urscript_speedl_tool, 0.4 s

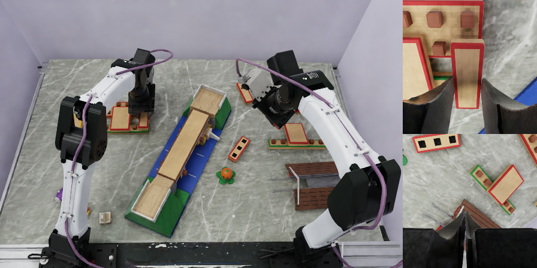R 223 772 518, -15 92 36, 65 -18 73, 0. L -165 929 644, 1 96 27, 100 -2 1, 31. Camera 974, 3 85 52, 100 -3 0

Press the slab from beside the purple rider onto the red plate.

speedl(in_tool([0.000, 0.000, 0.000, 0.00, 0.00, 0.00]), a=5) # right
rq_move(255) # right
speedl(in_tool([-0.003, 0.000, 0.008, 0.00, 0.00, 0.00]), a=5) # left
rq_move(255) # left
